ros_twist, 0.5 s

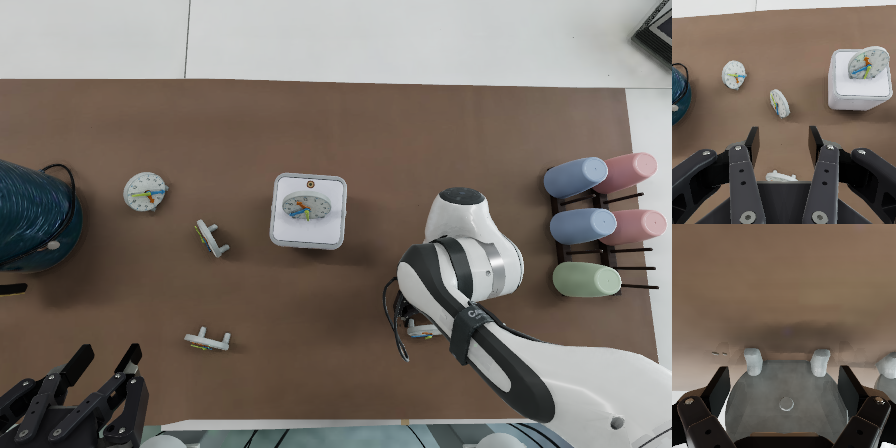R 344 -205 20, -69 -1 -72, 3 -100 -2, 87. L 372 246 400, 58 5 -82, -1 -100 -6, 48. Camera 467 7 765, 14 -1 -99, 0 -100 1

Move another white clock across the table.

right_twist: {linear: {x: 0.042, y: -0.014, z: 0.164}, angular: {x: -0.06, y: -0.14, z: -0.62}}
right_gripper: {position: 0.087}
left_twist: {linear: {x: 0.134, y: 0.035, z: -0.175}, angular: {x: 0.06, y: 0.50, z: 0.52}}
left_gripper: {position: 0.048}
